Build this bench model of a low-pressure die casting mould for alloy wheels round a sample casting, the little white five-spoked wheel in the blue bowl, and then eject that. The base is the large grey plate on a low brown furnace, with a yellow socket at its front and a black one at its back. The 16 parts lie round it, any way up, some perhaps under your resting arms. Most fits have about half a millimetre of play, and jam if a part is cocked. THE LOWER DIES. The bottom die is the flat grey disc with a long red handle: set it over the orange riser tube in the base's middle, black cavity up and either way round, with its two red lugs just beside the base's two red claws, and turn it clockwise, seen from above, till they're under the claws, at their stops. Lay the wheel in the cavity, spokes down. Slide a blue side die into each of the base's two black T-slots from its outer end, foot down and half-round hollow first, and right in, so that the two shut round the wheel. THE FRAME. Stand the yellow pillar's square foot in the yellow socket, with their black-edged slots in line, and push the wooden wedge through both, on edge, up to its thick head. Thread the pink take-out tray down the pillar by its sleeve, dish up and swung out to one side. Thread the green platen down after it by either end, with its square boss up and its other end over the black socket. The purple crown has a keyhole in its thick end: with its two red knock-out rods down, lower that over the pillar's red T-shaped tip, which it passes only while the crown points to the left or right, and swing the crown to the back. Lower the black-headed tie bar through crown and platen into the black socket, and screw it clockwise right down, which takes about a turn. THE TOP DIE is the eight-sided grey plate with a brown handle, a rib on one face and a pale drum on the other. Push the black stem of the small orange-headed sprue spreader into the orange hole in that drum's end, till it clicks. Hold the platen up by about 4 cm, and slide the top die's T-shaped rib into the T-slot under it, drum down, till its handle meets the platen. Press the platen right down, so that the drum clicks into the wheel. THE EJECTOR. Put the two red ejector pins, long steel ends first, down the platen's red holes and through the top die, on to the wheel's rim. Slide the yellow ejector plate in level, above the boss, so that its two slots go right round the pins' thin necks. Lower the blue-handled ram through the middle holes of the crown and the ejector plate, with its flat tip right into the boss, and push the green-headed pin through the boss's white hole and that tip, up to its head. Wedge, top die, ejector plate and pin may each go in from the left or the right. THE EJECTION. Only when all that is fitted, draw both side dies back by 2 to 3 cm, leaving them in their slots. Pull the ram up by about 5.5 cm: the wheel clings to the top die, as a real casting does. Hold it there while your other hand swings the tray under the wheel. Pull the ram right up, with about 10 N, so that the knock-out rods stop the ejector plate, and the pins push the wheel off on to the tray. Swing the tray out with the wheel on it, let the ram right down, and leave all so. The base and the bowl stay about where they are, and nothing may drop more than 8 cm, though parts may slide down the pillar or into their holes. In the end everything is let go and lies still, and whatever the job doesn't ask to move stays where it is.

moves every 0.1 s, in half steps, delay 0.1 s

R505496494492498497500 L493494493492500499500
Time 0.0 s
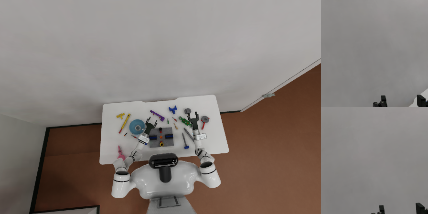C569 R570795350481469593594521526058e583768263 L485809340541495591587531463059e432770237

R509492489484498496500 L483488486484500498500
R525470488477496494500e591404595 L466476477474500495500
R530466483471496491500 L459470470466500495500
R532464481467496489500 L455464463464500494500
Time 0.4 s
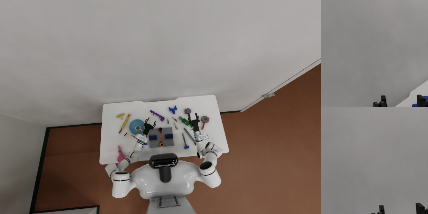C569 R572795345478488597595522524058e595754275 L480806336541510591588523458059e422766227

R530466481465494489500 L458462462464500494500
R530464481467494489495 L459462464462498494494
R528468481467496489495 L459462464462498496494
R526470478467496491495e536380518 L457460464464494494495
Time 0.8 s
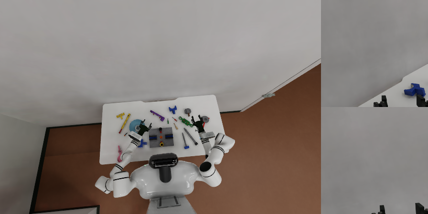C569 R576790340475513596595521522056e604735285 L474800330542531586588511453056e417762212

R526470478467496491500e529372511 L451464465464492496500
R528470477465496489500 L455462465464492498500
R526468478465496489500 L459462468466494501500
R524466480467494491500 L461460468468496503500
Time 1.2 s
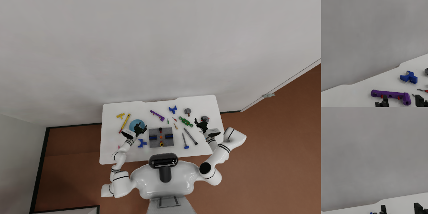C569 R581787333473540587596521520052e607709287 L464794322539552576591493459053e424765208

R522466480469494491500 L459462468467494505500
R520466480469494489495 L459462468467494505495
R518464482467494489495 L459462470467494505495
R516462483469494491500 L455462471467492507495
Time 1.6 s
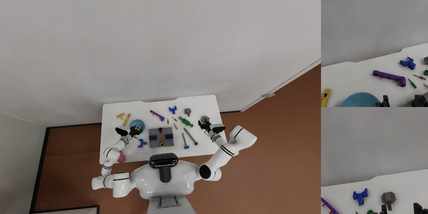C569 R588783326475568569597520516048e600678280 L455786313534572560593481469049e408756224

R512462485471490491500 L455462469469490509500
R512466483469488489500 L453464471469490509500
R512468483469488487500 L455464471467490507500
R510472479467486487500 L453462471467486509500
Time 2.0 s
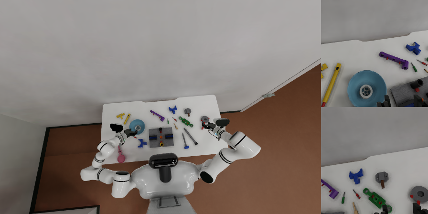C569 R592777321477584550597519513048e587662272 L447779306528586542596479481047e398740239

R513474473465484489500 L453462471467486509500
R517478470463486488494 L457462472469486509495
R517484472467490489494 L460468474473486509495
R512490479477492492500 L474478481481492506500
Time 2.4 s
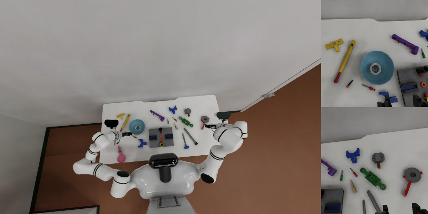C569 R595772316481595526598516515043e572661277 L439772299519595524598482496043e394725247

R512492481480494494500 L477482484485492505500e492444503
R512492481482496494500 L479484484485492505500e492442499
R512492483484496494500 L479484488487492507500
R509494487486498495500 L485486490489494505500
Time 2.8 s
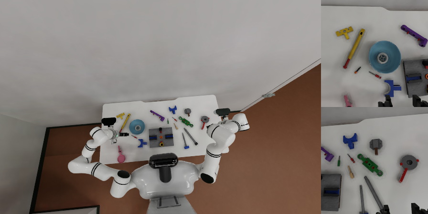C569 R597770313483597515598515516042e568664281 L435770296515598516599484502043e393716249

R509496491488498497500 L489490491492496503500
R505498492492498497500 L492494495494498501500e497468494
R505498492494500497500 L492494495494498501500e495464491
R505496492492500497500 L488492495494494503500
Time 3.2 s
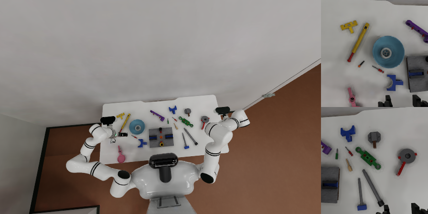C569 R598769311485599508598513516042e566666283 L433768295513599510599487506043e393711250

R507494493490498497500 L491490493494496503500
R507496491492498499500 L493492493494498501500
R505500494 L496496498e498480496
Le499484492
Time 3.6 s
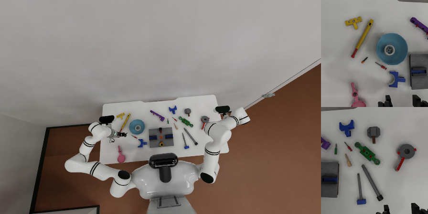C569 R599768310486599503598513516042e566667284 L431767293512599506599488508043e394707250

hold
hold
hold
R500518500504504496500
R500536502511508495500
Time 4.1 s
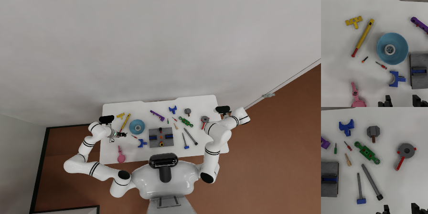C569 R599769310486599504598513515042e566667284 L431767294511599506599488508043e393706250

R497554506517512492500
R499566508519516490500
R498552504515514493500
R502552504515514493494
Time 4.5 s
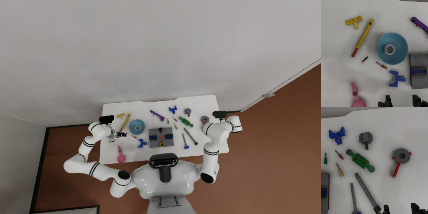C569 R599780310492598516599507508042e564667284 L431767294511599506599488508043e393706250

R504564504519518492494
R504556500517518494500
R508556499517520494500
R506566503521522494500
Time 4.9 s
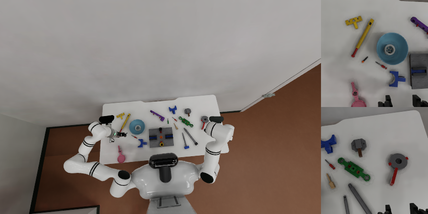C569 R598792312498596529600501502037e568669286 L431767294511599506599488508043e393706250

R511558493517524496500
R513562493517522494500
R505572494519518494500
R507564489513516495500
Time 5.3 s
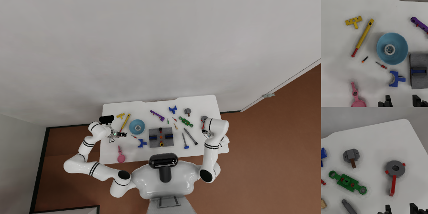C569 R597806315507589545599499487037e570687296 L431767294511599506599488508043e393706250

R509564487513514495500
R505570494519514494500
R505564488515514493500
R505564488517512496494
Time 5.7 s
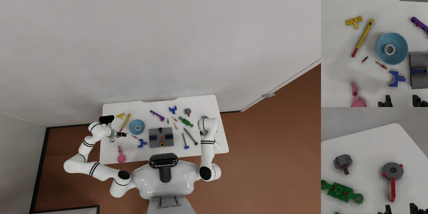C569 R598816314513583554598498478037e569710301 L431767294511599506599488508043e393706250

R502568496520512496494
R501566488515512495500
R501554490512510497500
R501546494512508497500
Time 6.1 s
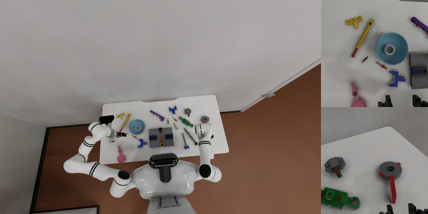C569 R598830315521574564595500469031e569732298 L431767294511599506599488508043e393706250

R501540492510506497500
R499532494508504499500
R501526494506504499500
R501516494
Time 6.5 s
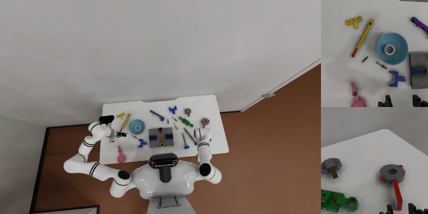C569 R598835315524569568594501465031e570741295 L431767294511599506599488508043e393706250

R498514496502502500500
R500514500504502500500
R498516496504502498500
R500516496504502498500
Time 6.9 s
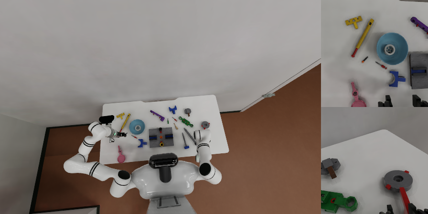C569 R599838315526566570593502464031e570745292 L431767294511599506599488508043e393706250

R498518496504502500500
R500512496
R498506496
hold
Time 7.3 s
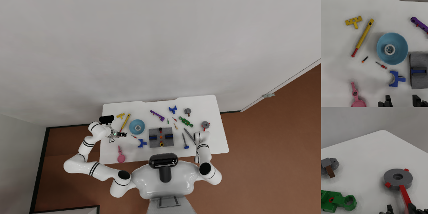C569 R598841315526565571593503463031e570747291 L431767294511599506599488508043e393706250

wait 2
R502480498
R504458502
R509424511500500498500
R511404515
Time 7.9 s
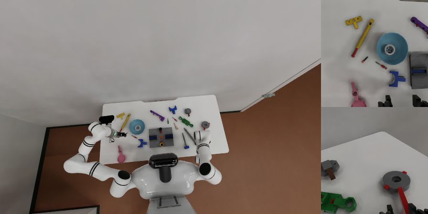C569 R599833314527566570593502463031e570743294 L431767294511599506599488508043e393706250

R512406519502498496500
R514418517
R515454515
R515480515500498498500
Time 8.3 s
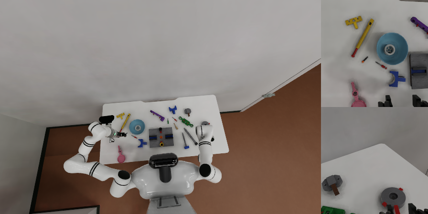C569 R602818317527565571593501464031e571733298 L431767294511599506599488508043e393706250

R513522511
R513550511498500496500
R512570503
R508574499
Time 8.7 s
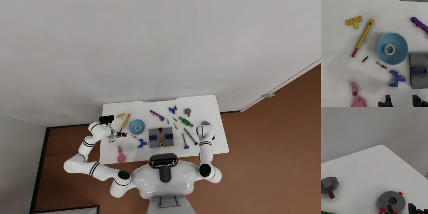C569 R604824320528565571593499464031e572734298 L431767294511599506599488508043e393706250

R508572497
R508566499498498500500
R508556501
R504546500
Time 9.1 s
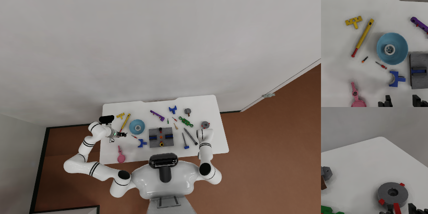C569 R606837321528565571594498465031e574742294 L431767294511599506599488508043e393706250

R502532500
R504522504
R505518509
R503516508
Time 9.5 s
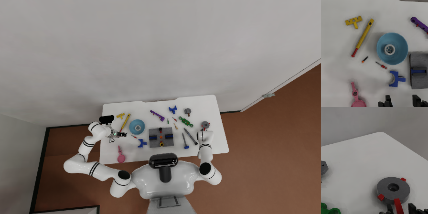C569 R607844323528565571594498465031e575746291 L431767294511599506599488508043e393706250

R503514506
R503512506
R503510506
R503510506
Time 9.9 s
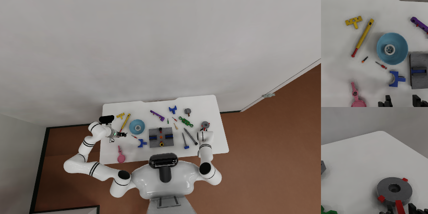C569 R608846325528565571594498465031e576747291 L431767294511599506599488508043e393706250

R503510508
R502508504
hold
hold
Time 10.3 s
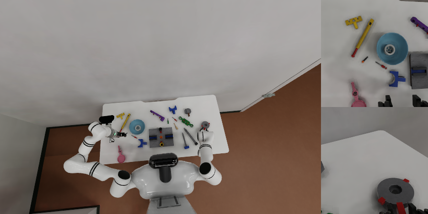C569 R608847326528565571594498465031e576747291 L431767294511599506599488508043e393706250

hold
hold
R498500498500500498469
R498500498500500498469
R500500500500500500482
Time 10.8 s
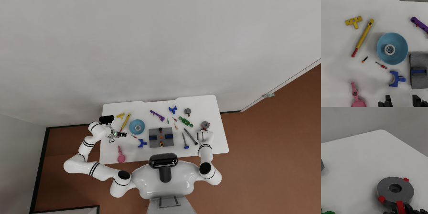C569 R608847325528565571594498465012e576747291 L431767294511599506599488508043e393706250

R500500502500500500489
R500500502500500500489
R500500500500500500489
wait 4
R500480500 L515508495503498492500
R500460500 L529516491503498486500
R495446506504500502490 L546528482504498476495
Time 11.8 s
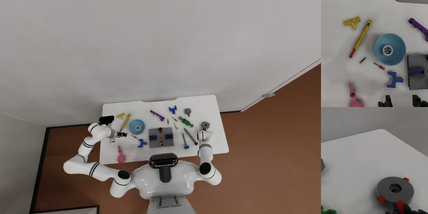C569 R608845324528566570594498465012e576746292 L433767293515599508598485509043e393707248

R489446505505500507490 L558534482505498468495
R494464503504500504490 L538526486502498478500
R482476500509498509490 L540524486502498478500
R466480495512498517490 L556530485507498473500
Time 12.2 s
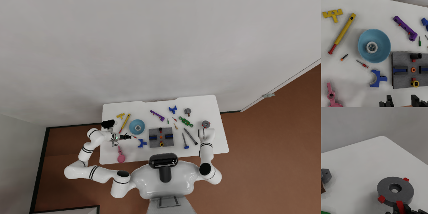C569 R606837325525565572594502465012e576741294 L442773291531594511594468509038e391716241

R475490489507498513490 L544526484504498478500e498540458
R467488489510496517490 L544526484502498476500e502540456
R453480485516496526490 L556532481503498470500
R464488482508498519490 L544526482502496476500
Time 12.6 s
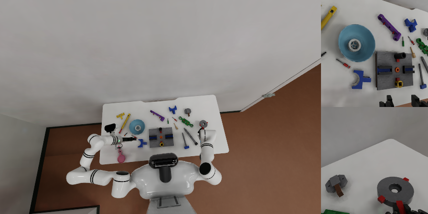C569 R599833323515561578593518468012e579743292 L452778288547587515587451508038e391725232

R463488484508496519490 L544524486502496476500
R451482485513496527490 L554530485505498470500
R463490484508496521490 L544526484502498478500
R463488484508496521490 L546524484500496476495
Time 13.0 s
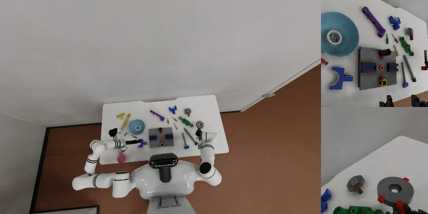C569 R589831320503557582589536472012e582748289 L463784285563576518576435508038e395739222

R451480485511494527490 L556528483505498470495
R461488486508496521490 L542524484500496476500
R463488486508496521490 L543524488500496476500
R451482483509494527490 L555530487503498470500
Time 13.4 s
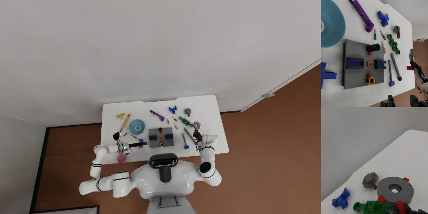C569 R581827318491550586582552478012e584751285 L472789282575563521563423505034e403749214

R461486484506494521490 L544524486500498476500
R461486486506494521490 L543524488500496476500
R449482485507494529490 L554530485503496470500
R459488486506494523490 L544524484498496476500e536524477
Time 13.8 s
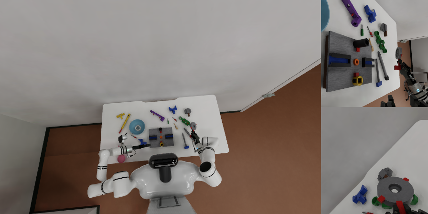C569 R572824315479543588572567484012e586754282 L482795279585547522548412503034e412757209

R461486486504494520490e522508482 L543522488498498476500e536522485
R451480483505492529490e524510478 L554528485501500470500
R469484487504494522490 L544522486498498476500
R467486487504494520490 L544522486498498476495
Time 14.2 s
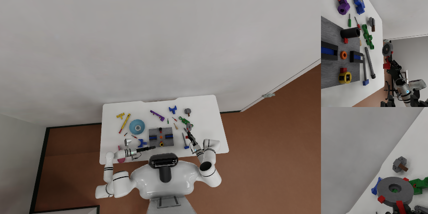C569 R564821312468536588561578490012e588757278 L491799276592532523532405503034e421763206

R451480485505490529490 L556528483501498468495
R459486486504492522490e520506482 L546524484498498476500
R459484484502492522490e524504480 L544522486498500476500
R454480481501490528490 L554526485501500468500
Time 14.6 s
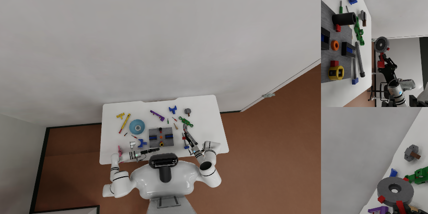C569 R555818309457528586547588495012e590759275 L500804274596515524515401500030e429768208

R467486489502492518490 L541518488498500478500
R461486486502490522490 L529510493497500486500e504508524
R448480481501488530490e512508481 L525508494501500486500e501506530
R438476478501484532490e512508479 L515514491497502492500
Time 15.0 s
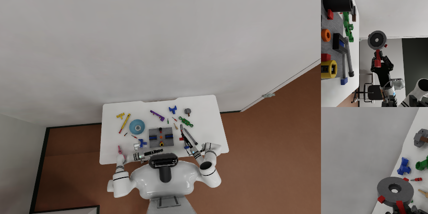C569 R545814307446517583530595499012e591760273 L507808272597501524502400499030e433770213

R452480481499486528490 L508502497
R467486487500490520490
R467488487498492516490
R469490489498492516490
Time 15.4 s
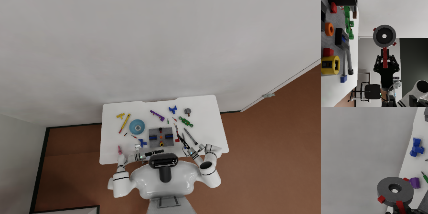C569 R538811304439509578516599500012e591762270 L508808272597500524500400500030e433771215

R473490489499492514490e509502489 Le486496503
R479492490499494510490e513500487 Le483494504
R489494493499496508490 L498506498
R492496497499498506490
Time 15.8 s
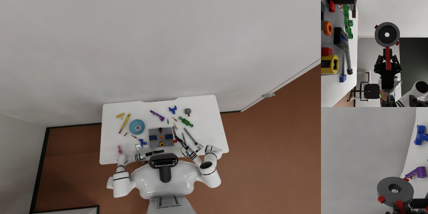C569 R533810302434504575506600500012e592762269 L508808271597500523500400500030e431770215

R488494497499496506490
R486494495499496508490
R484494494501496508490
R485494492499496508490e507502491
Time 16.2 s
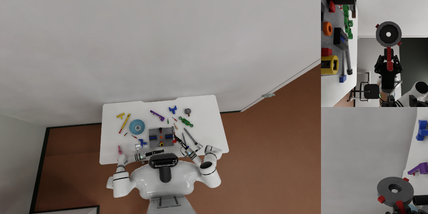C569 R531809302432501573502600500012e592763268 L508808272597499524499400500030e431770215

R490494495e509500493 Le486496503
Le488496501
hold
hold
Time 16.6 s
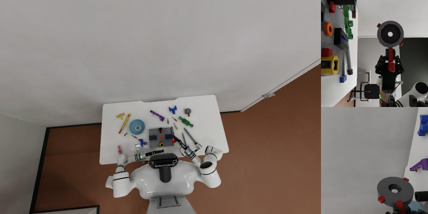C569 R530808301431500573500600500012e592763267 L508808271597500523500400500030e430770216

hold
hold
hold
hold
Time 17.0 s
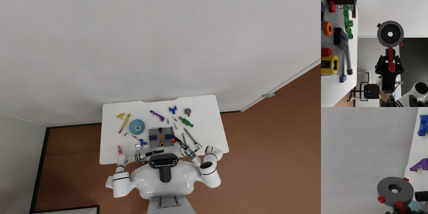C569 R530808301431500573500600500012e592763267 L508808272597499524499400500030e430770216

hold
L511500515
L523498530
L536494542
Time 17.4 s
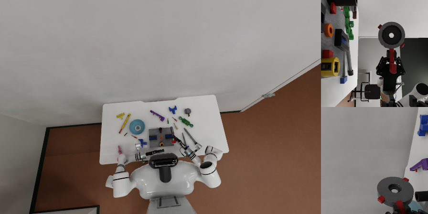C569 R530808301431500573500600500012e592763267 L510808274597500524500400500030e431770218

L541496548500500502500
L543496550
L542494546e506504543
L527496529e497500532
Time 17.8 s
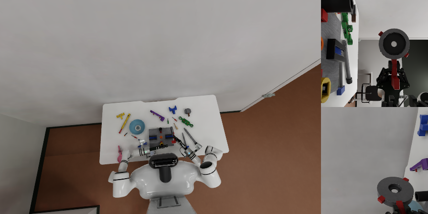C569 R530808301431500573500600500012e592763267 L517808283597501524501400501030e433772223

L525502516
L524502518
L525496516
L521498510
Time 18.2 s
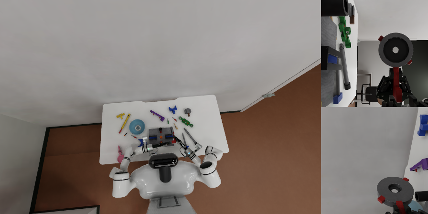C569 R530808301431500573500600500012e592763267 L523808288597501524501400500030e434772228

L520500506
L520498506e497498514
L516498504e491496513
L512502499
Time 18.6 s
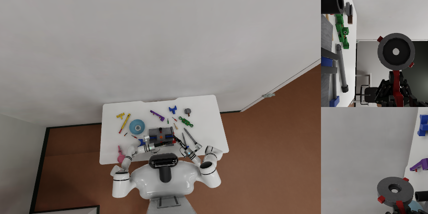C569 R530808301431500573500600500012e592763267 L526807289597501524500400501030e435772230

L512502501
L516498504
L516498504
L510500501
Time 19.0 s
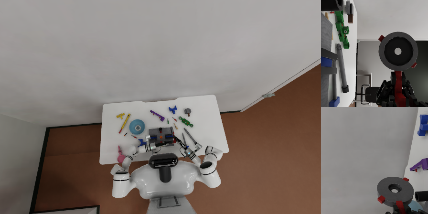C569 R530808301431500573500600500012e592763267 L528808290597501524501400501030e435772231

L504500498
Le493498505
hold
hold
